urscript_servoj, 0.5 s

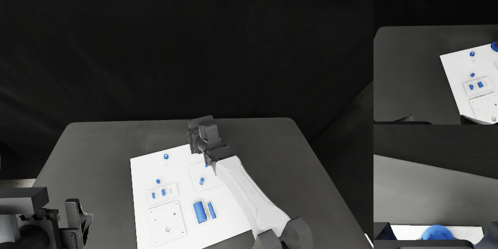R joints 15 149 130 -18 0 0, 642 -83 36, 77 20 -61, 25 -97 0, 44. L joints -1 72 72 -40 0 1, 341 243 228, 76 -2 -65, -3 -100 0, 74. Camera 269 -7 642, 63 -4 -77, -6 -100 1
servoj([0.2565, 2.6059, 2.2660, -0.3203, 0.0029, -0.0010]) # right
rq_move(102) # right
servoj([-0.0208, 1.2584, 1.2533, -0.7046, 0.0044, 0.0120]) # left
rq_move(0) # left

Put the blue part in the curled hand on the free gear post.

servoj([0.2567, 2.6168, 2.2733, -0.3338, -0.0020, 0.0054]) # right
rq_move(99) # right
rq_move(1) # left
